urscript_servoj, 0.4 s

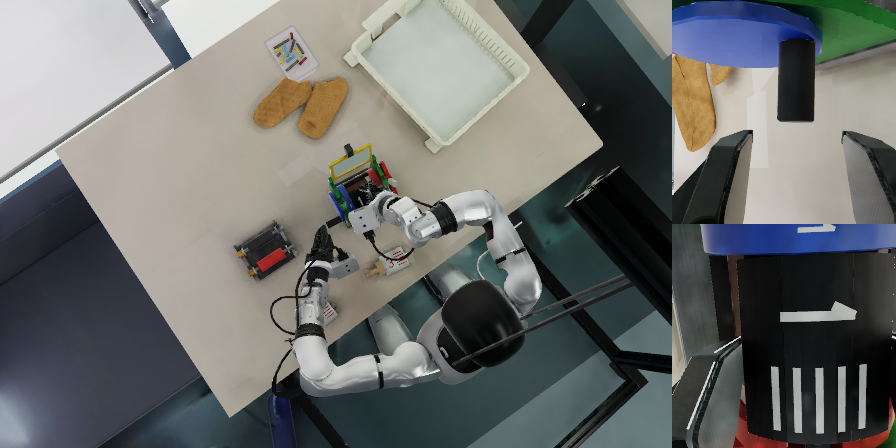R joints -92 -26 64 -4 0 84 56, 351 6 123, 50 16 -85, 87 -8 49, 50. L joints -85 82 -109 -7 -14 -15 11, 337 127 81, 65 -61 -45, -54 4 -84, 35. Camera 188 191 1474, 11 -7 -99, -55 -84 0
servoj([-1.6021, -0.4498, 1.1188, -0.0615, 0.0077, 1.4691, 0.9729]) # right
rq_move(99) # right
servoj([-1.4781, 1.4309, -1.9055, -0.1188, -0.2468, -0.2560, 0.1866]) # left
rq_move(144) # left

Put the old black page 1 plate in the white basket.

servoj([-1.6500, -0.4475, 1.1758, -0.0654, 0.0099, 1.5214, 1.0004]) # right
rq_move(133) # right
servoj([-1.5204, 1.8247, -1.9602, -0.2582, -0.5214, -0.3939, -0.1961]) # left
rq_move(139) # left
